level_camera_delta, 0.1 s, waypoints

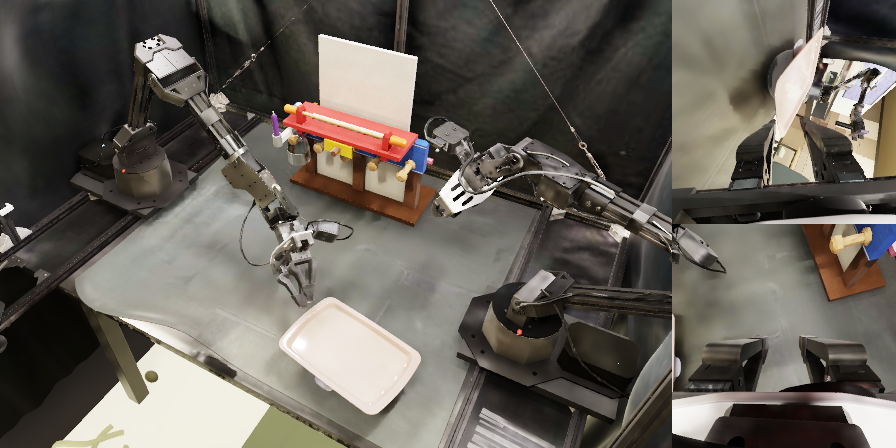R 197 641 746, -39 82 42, 71 -2 70, 29. L -55 767 627, 37 45 -81, 37 -87 -32, 31. Camera 855, 0 68 74, 100 0 0

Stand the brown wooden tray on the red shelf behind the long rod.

R500500500500500500501 L504515491500499502501
